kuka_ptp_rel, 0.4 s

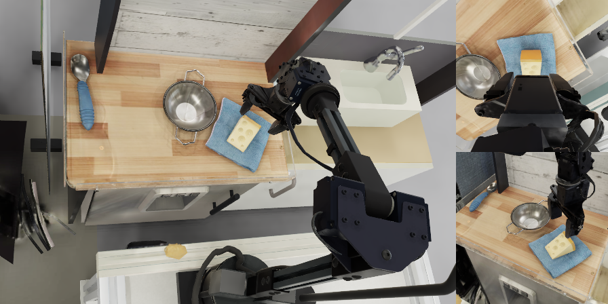R joints -13 2 29 0 58 20, 266 -64 91, 0 -1 -100, -58 -81 1, 52. Camera -5 249 700, 31 -36 -88, -11 -93 34

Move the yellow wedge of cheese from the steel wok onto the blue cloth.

END
